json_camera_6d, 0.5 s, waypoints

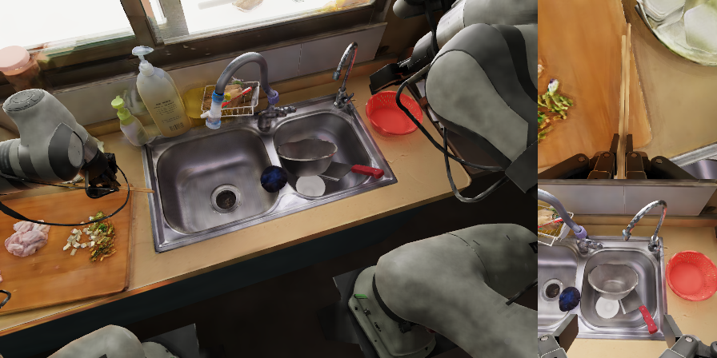R 245 -188 575, -13 2 99, 95 -28 13, 88. L -443 21 835, 0 47 88, 9 -88 47, 9. Camera 978, 0 -47 -88
{"right": {"position": [0.245, -0.188, 0.575], "rotation": [-0.283, -0.959, -0.023, 0.950, -0.283, 0.134], "gripper": 0.088}, "left": {"position": [-0.443, 0.021, 0.835], "rotation": [-0.996, -0.082, 0.039, 0.091, -0.880, 0.465], "gripper": 0.009}}

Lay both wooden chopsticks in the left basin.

{"right": {"position": [0.245, -0.188, 0.575], "rotation": [-0.283, -0.959, -0.023, 0.950, -0.283, 0.134], "gripper": 0.088}, "left": {"position": [-0.428, 0.005, 0.800], "rotation": [-0.996, -0.082, 0.043, 0.093, -0.879, 0.467], "gripper": 0.000}}
